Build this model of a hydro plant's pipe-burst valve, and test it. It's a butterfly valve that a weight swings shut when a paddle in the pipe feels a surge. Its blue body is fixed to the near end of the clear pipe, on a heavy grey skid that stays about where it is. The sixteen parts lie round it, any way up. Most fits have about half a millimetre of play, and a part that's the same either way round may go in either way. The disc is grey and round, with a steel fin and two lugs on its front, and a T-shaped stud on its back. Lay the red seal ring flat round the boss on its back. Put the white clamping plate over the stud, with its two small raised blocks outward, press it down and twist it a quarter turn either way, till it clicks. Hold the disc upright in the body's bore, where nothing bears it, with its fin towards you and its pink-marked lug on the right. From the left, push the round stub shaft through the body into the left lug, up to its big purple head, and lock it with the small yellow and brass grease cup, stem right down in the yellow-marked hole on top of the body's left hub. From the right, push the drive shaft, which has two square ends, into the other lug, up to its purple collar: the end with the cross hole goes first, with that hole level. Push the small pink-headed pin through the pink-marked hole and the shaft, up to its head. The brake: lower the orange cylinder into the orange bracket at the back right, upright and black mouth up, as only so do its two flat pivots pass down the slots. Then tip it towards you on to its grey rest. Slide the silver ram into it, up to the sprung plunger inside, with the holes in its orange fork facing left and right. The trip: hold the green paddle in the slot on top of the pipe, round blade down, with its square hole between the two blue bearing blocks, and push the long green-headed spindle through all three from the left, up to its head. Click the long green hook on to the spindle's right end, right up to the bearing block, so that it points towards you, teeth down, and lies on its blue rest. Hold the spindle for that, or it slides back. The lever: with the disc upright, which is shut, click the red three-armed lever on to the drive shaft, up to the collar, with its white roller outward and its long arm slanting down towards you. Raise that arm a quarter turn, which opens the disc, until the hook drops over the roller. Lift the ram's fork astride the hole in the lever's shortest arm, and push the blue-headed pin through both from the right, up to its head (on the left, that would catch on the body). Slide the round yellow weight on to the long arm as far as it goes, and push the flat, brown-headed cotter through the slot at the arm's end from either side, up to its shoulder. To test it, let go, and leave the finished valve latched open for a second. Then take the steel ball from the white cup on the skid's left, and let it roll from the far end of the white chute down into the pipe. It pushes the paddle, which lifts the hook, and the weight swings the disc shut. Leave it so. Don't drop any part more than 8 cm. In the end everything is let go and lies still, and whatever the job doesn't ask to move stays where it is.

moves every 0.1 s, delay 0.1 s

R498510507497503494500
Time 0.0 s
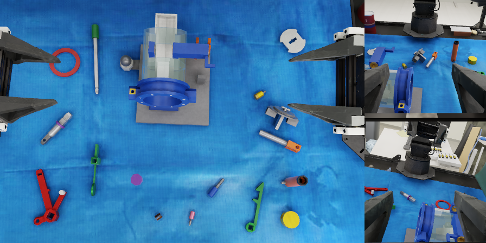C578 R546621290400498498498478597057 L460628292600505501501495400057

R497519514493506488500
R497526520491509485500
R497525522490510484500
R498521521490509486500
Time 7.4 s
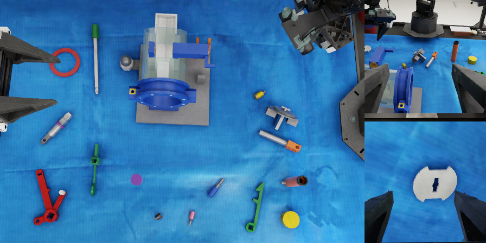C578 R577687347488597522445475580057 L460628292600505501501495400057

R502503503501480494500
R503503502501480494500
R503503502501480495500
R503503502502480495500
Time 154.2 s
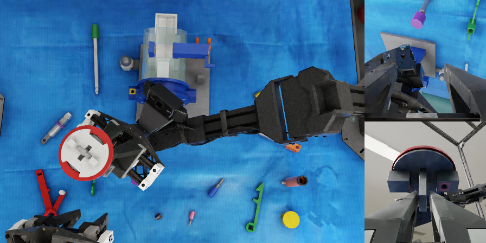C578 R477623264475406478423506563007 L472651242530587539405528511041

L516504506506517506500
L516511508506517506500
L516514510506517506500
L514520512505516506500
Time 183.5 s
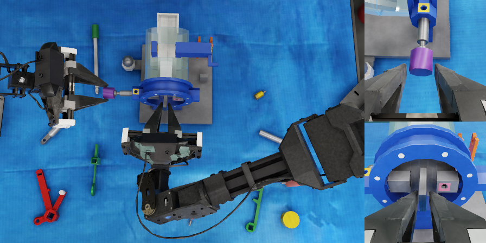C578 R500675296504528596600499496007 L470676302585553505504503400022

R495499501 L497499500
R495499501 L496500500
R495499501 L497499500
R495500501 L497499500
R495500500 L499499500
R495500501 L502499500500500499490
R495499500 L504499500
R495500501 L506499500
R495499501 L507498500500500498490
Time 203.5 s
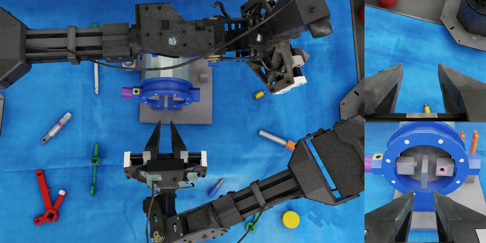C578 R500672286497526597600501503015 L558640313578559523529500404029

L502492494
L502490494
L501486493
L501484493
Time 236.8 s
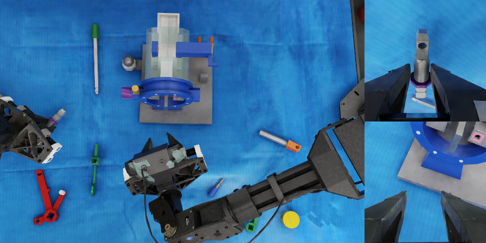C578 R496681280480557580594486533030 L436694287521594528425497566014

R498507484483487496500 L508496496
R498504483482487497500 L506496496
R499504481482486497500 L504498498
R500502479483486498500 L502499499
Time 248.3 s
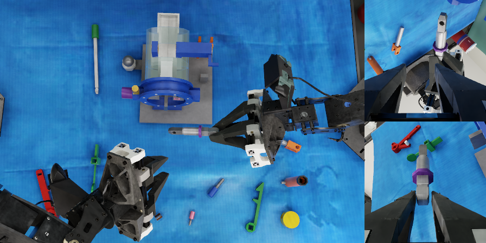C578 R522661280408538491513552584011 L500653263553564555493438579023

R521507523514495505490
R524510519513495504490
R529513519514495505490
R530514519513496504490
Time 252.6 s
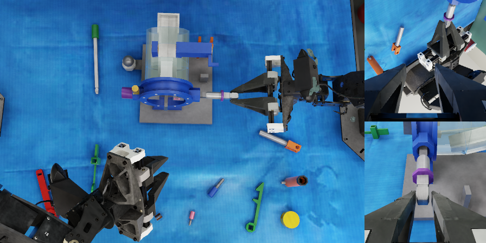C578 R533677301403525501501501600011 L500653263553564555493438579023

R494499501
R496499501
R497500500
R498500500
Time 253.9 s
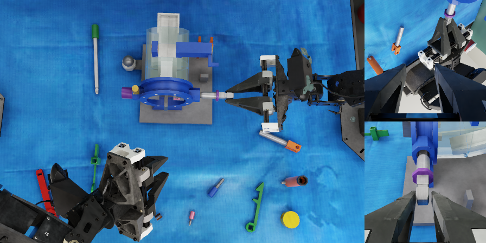C578 R530677301403526500501503600011 L500653263553564555493438579023

R496499500
R495499500
R497500500
R498499500
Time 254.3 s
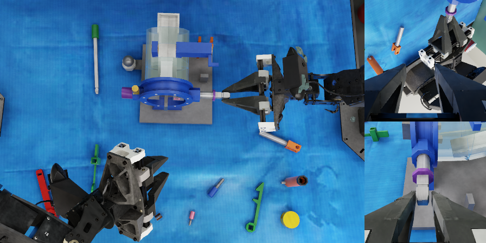C578 R528677301404526500500503600011 L500653263553564555493438579023

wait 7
R498500500
R496500500500500499490
R495500500499500498490
R495500500
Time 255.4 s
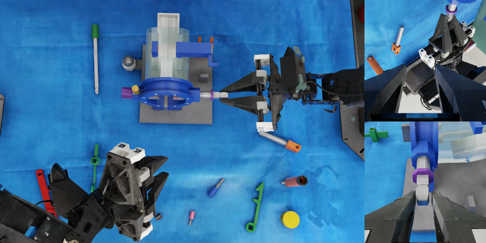C578 R527677301404527500500503600011 L500653263553564555493438579023

R497500500
hold
hold
hold
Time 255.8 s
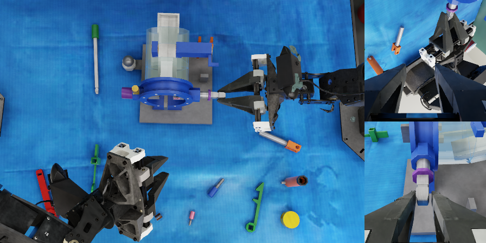C578 R526677301404528499500504600011 L500653263553564555493438579023

hold
R497500500
R494500500
R493500501
R493500501
R492500501
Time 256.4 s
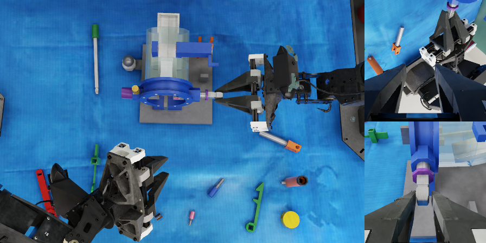C578 R525676301404528499500503600011 L500653263553564555493438579023

R492500500
R493501500
R496500501
R498500501
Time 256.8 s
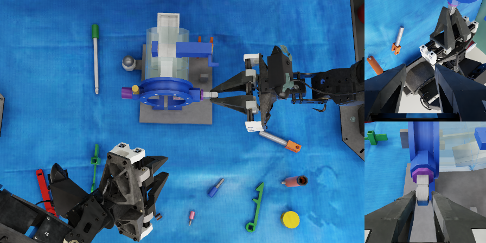C578 R522676301404528499500503600011 L500653263553564555493438579023

hold
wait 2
R500501500 L495498503504506502500
R501500500 L490495505508513504500
R501500500501500500514 L486492507511517506500
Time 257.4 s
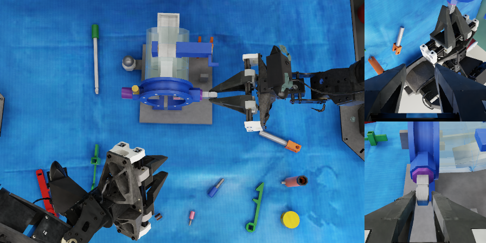C578 R522676301404528499500504600011 L499652264555564554498436577023

R501500500500500499508 L485492507512518506500
R501501500500500499505 L484493506512519507500
R501500499 L484494506512519507500
R507497500 L484494506512519507500
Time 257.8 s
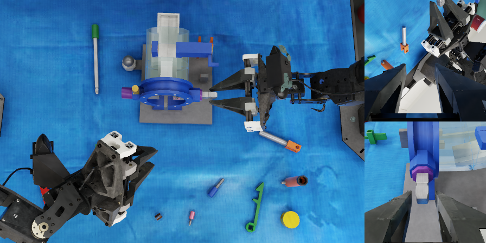C578 R522677301404529499500504600019 L494649267561561551519427566023

R514496500 L485494506513519506500
R520494500 L485495506513518506500
R523495501 L485496506513518507500
R523493490504499496510 L485497506513519507500
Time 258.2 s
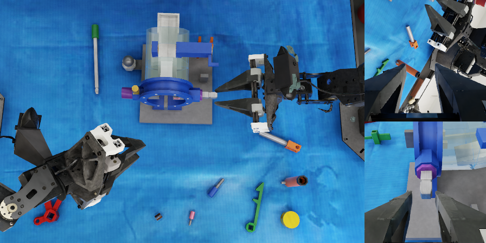C578 R526675300404528498499503600019 L489645270567559545537420548023

R523492478509496493510 L485497506512518507500
R517495478508496493506 L490499505509512505500
R514497473507494491500 L490500506509511505500
R514498470509494488500 L489501507510513507500
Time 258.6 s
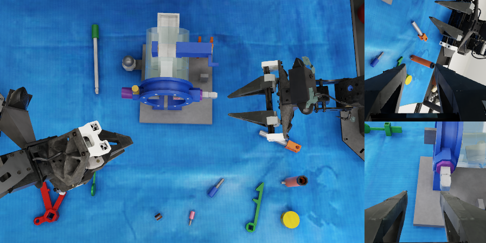C578 R531671294406533497495494600028 L484643271572558539550418529023

R511499474507494490500 L491501506508511505500
R502498471506493489500 L491501507508511505500
R493495471507492488500 L489502507510513507500
R492494473504493491500 L491502507508510506500
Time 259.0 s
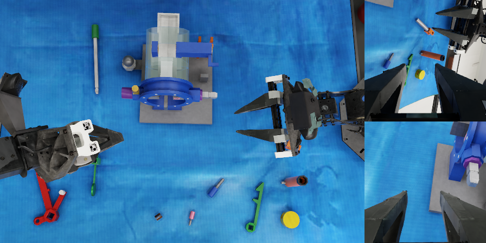C578 R534670284411546494485484598028 L481641273574558533558419512023

R488492472503491490500 L496505504504505503500
R483490471505490489500 L499507502502501502500
R486491478504492491500 L500507501
R492494482502493492500 L501507501
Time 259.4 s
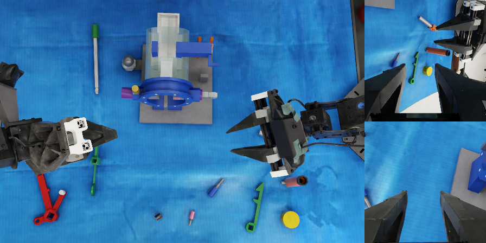C578 R530668274419557488471479594028 L479640274575558531560420505023

R494497489502493492500 L501507501
R495499491503490492500 L500507501
R495500493504488491500 L501507501
R494503495504485491500 L501505501
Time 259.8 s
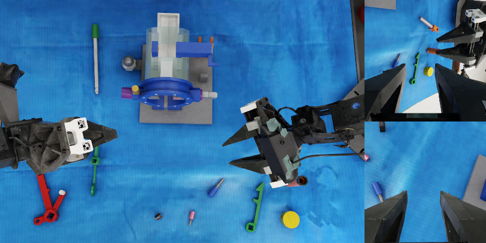C578 R529667269427565481458478588028 L479640274575559531560420505023

R493504496502484490500 L501503500
R491505494499484491500
R490506491499482492500
R487507489498482493500
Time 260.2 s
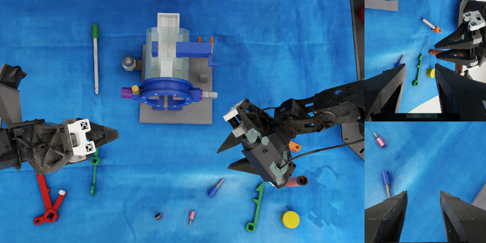C578 R527669266440574469437479575028 L479641274574559532561421504023

R486507488498481494500
R485509486498481494500
R485512486497480494500
R485516483497480494500
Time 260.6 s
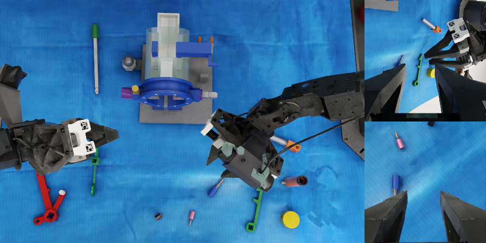C578 R523673261455578456419485556028 L479641274574559532561421504023

R485518483497480494500
R486520483497482494500
R489520484498484495500
R491517486498487496500
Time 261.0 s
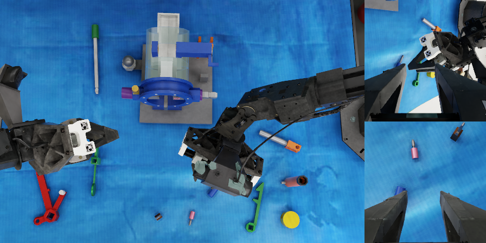C578 R519680255473579446407493536028 L479641274574559532561421504023

R495509491498492497500
R497507491499493498500
R497507492499493498500
R498507492499493498500
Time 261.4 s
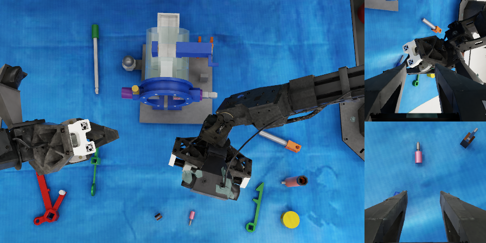C578 R517686253481580443404497526028 L479641274574559532561421504023

R498505493499494498500
R497503493499495499500
R498503493499495499500
R499503493498495499500
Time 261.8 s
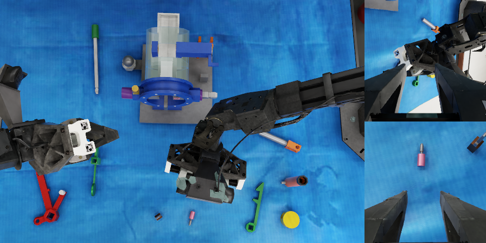C578 R516689251486580442402499521028 L479641274574559532561421504023

R498503494498495499500
R498500495499497500500
R499497496
R499496497
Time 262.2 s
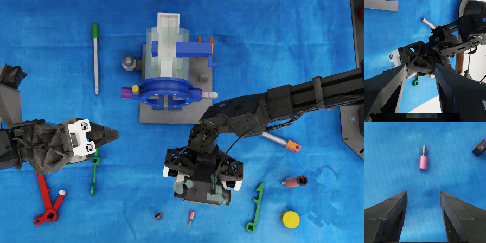C578 R516691250490580441401500517028 L479641274574559532561421504023

R499495498
R499496499
R499496499
R499496499
R499496499
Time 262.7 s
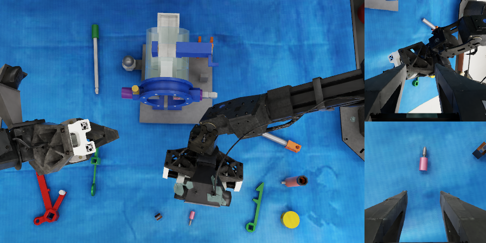C578 R516691249490580441401500516028 L479641274574559532561421504023

R499497500
R499498500
R499498500
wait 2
R499507494494503500500
R498514489490506500500
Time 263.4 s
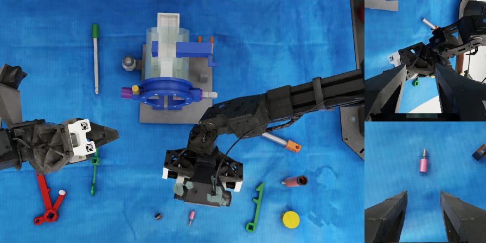C578 R516690248490579440401499516028 L479641274574559532561421504023

R501518490491506499500
R503520492495505497500
R504519493498503497500
R505519492499502497500
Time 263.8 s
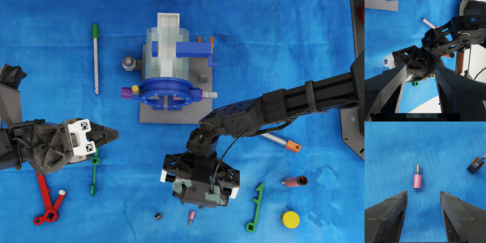C578 R514693245485573433402499521028 L479641274574559532561421504023

R506517491499501497500
R506516492499500497500
R506515493
R505514493
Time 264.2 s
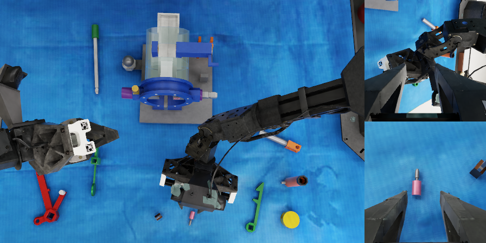C578 R513696242484572432403500523028 L479641274574559532561421504023

R504511495
R504511496
R503509495
R503508497
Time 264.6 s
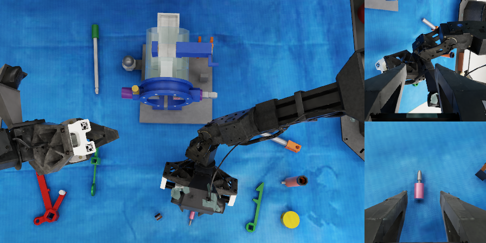C578 R514698241485572432403501523028 L479641274574559532561421504023

R503506497
R503506499
R503506498
R503506499501500498472
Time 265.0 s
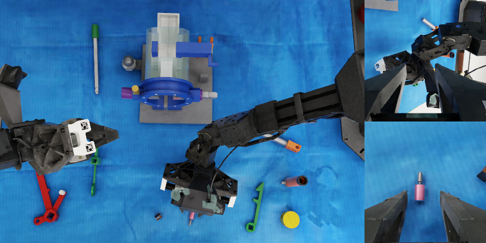C578 R514699241485572432403501523028 L479641274574559532561421504023

R502503499501500499472
R502502499500500499486
R501502500500500499492
R501502500500500500492
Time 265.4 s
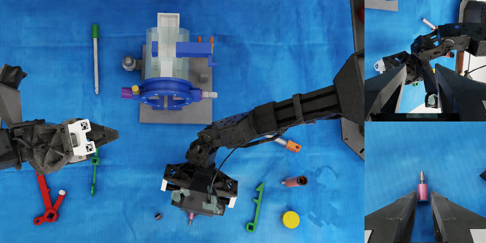C578 R514700240485572432403501523009 L479641274574559532561421504023

R501502500500500500492
R501502500
R502502500
R502502500
R502501500
R502501500
hold
R501501500501500499514
R501501500501500499507
hold
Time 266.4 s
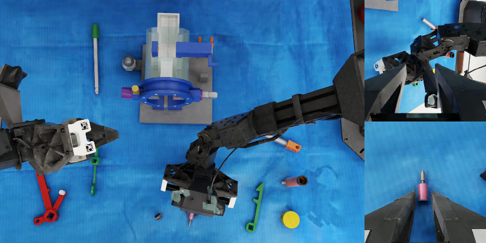C578 R514700240485572432402501522015 L479641274574559532561421504023

hold
hold
hold
hold
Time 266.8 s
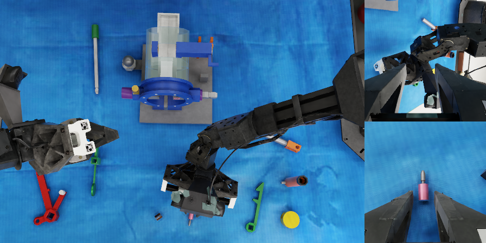C578 R514700240485572433403502523017 L479641274574559532561421504023

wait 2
R500500500
R501502499
R500502499
R500503498
R500503498
R500503498
R500503499500499500484
R501503498500499500484
R501503498500499500492
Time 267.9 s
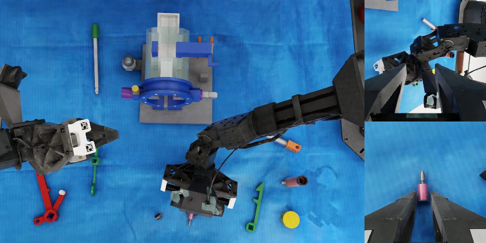C578 R514700240485572433403501523009 L479641274574559532561421504023

R501503498500499500492
R501503499500500500492
R501503499
R501503498
R501503499
R501503499
R502503499
R501502498
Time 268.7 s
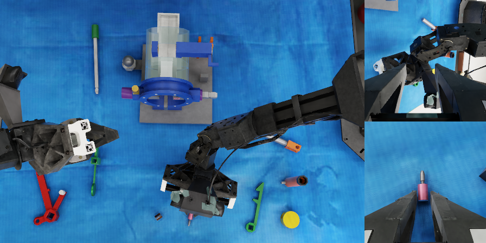C578 R514700240485572432403501523009 L479641274574559532561421504023

R501502499
R501502499
R502503499
R501503499
R501502499
R502503499
R501502499
R501502499
R502503499
R501502499
R502503498
R502503499
R502503499
R502503499
R502503499
R502489500501497500492
R503476501502495500492
R502475505506489502492
R497475509508485506492
R495478514509483507492
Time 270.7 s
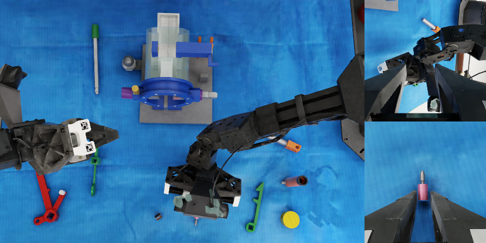C578 R517699240492575435401504516009 L479641274574559532561421504023

R495481516510482507492
R493481519511483507492
R492481521512484507492
R491481522513484506492
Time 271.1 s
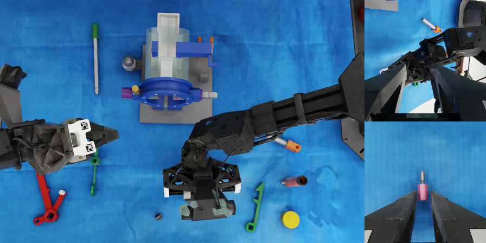C578 R519697246505584446401499490009 L479641274574559532561421504023

R491481523513484506492
R491481522513484506492
R490481522513485507492
R490480520513484507492
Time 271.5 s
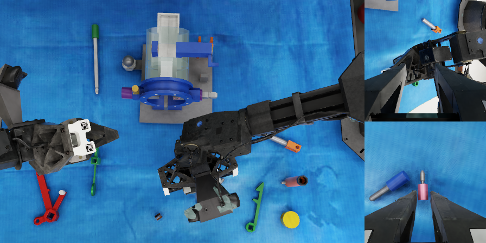C578 R519696254512592463405500469009 L479641274574559532561421504023

R490480519514484506492
R489478516513483506492
R490480514513483506492
R491481513513483506492
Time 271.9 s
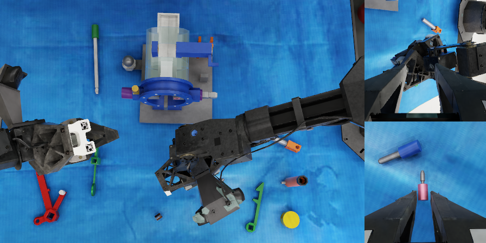C578 R518694260515597482413504450009 L479641274574559532561421504023

R492482512512482506492
R492482512512482506492
R491482512512483506492
R491482511513483506492
